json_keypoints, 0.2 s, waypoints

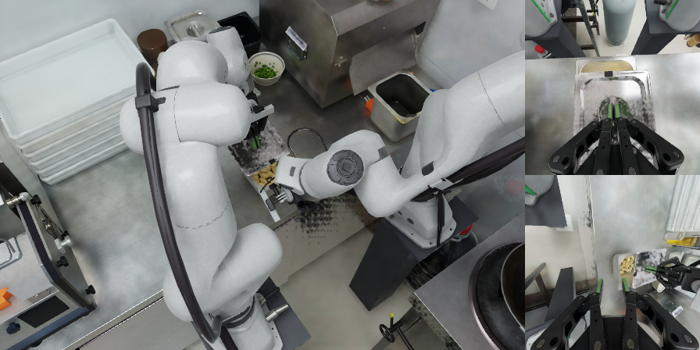R 141 47 208, 45 2 -89, 89 2 45, 42. L 360 5 132, -47 1 -88, 0 100 1, 8. Camera -319 431 1233, 44 -29 -85, -55 -83 0
{"right": {"points": [86.4, 45.0, 314.6, 112.7, 46.7, 193.4, 168.3, 48.2, 221.6]}, "left": {"points": [416.7, 4.6, 238.4, 360.3, 19.4, 132.6, 360.4, -8.7, 132.3]}}

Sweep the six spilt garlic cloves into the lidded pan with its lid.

{"right": {"points": [82.1, 40.7, 315.5, 104.7, 41.0, 193.7, 160.7, 41.2, 219.7]}, "left": {"points": [413.8, 7.5, 243.2, 358.5, 16.7, 136.7, 358.7, -3.3, 136.7]}}
